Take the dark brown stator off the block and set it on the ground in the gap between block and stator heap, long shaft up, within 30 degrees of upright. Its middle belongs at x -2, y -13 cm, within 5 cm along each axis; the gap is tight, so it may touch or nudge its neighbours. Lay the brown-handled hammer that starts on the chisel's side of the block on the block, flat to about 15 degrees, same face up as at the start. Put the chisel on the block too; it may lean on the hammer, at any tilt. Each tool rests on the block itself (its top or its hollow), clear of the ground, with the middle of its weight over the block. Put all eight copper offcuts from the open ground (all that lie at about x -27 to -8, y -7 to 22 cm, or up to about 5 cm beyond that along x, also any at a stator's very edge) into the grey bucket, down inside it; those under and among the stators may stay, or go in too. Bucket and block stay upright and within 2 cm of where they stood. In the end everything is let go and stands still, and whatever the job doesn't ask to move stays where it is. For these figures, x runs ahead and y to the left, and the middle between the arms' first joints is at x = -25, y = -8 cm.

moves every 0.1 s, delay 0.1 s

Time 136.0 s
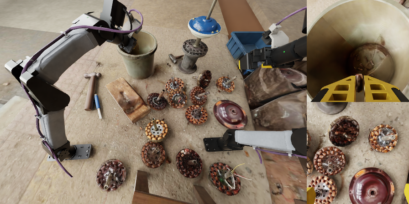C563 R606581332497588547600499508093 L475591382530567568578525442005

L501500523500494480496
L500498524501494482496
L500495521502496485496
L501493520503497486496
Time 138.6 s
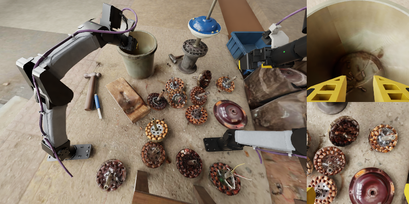C563 R606581332497588547600499508093 L473597392538563567587499452026

L497446443501515518500
L498446448502513515500
L495455446503515517500
L489475445502516520500
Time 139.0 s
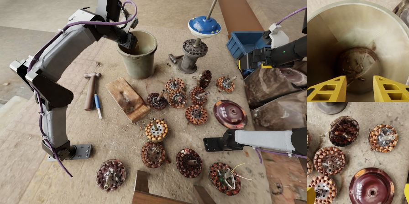C563 R606581332497588547600499508093 L475587383539566564581508442026

L487496444500518524500
L488507443499520526500
L490512445500522526500
L489513447501523526500
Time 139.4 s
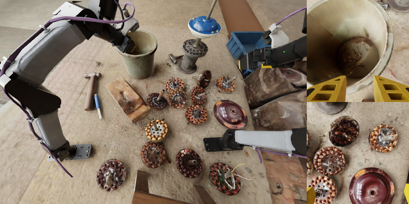C563 R606581332497588547600499508093 L474585370538573557568520429026

L488514448502524525500
L487512448502525524500
L487512449502525522500
L488513449502526522500
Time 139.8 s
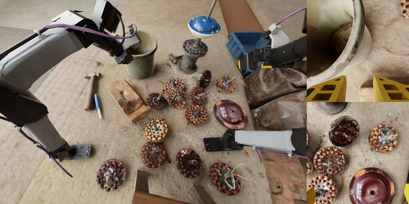C563 R606581332497588547600499508093 L473592357535580549546531416026

L488515449502527521500
L488517449502527521500
L488518448501528520500
L488517449501528519500
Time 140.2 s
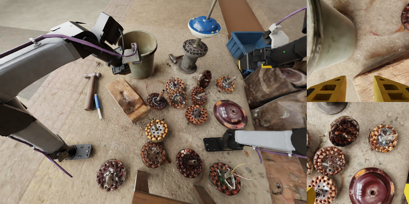C563 R606581332497588547600499508093 L472599345532586541519536409026

L489518449501527518500
L489518448501527517500
L491519448500526516500
L491519449500526514500
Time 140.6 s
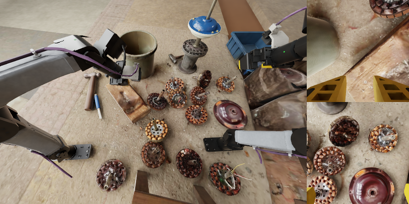C563 R606581332497588547600499508093 L471606333529590532491536407026

L493519450500524513500
L494519450500523511500
L496517452500521510500
L498518453500519508500
